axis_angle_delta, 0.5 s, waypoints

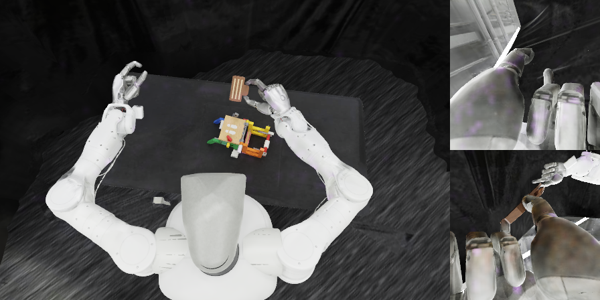R 572 -97 340, 44 85 -29, -73 14 -67, 38, tips -47 -73 200, -46 -121 201, -24 -78 98, -3 -82 92, 18 -87 80. L 630 297 384, 60 -79 15, 80 57 -19, 32, tips -46 73 197, -45 112 197, -25 75 101, -5 78 96, 15 80 86. Camera 42 -27 1288, 30 1 -96, 2 -100 -1

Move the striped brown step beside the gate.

right position: -3.5 -12.9 -14.9; rotation: 0.00 0.93 -0.37 22.6; gripper: 0.0; thumb: 0.0 0.0 0.0; index: 0.0 0.0 0.0; ring: 0.0 0.0 0.0
left gripper: 3.4; thumb: 0.0 0.1 0.0; index: 0.0 0.0 0.0; little: 0.0 0.0 0.0
